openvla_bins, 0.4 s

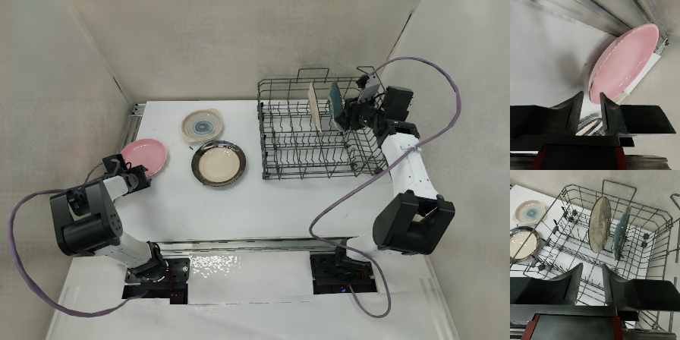R 301 -184 799, -37 -50 78, 91 -34 22, 40. L -437 24 938, -25 -5 97, -32 -94 -13, 35. Camera 857, 1 -51 -86

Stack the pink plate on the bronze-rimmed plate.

128 128 128 128 128 128 126 127 129 133 128 128 128 109
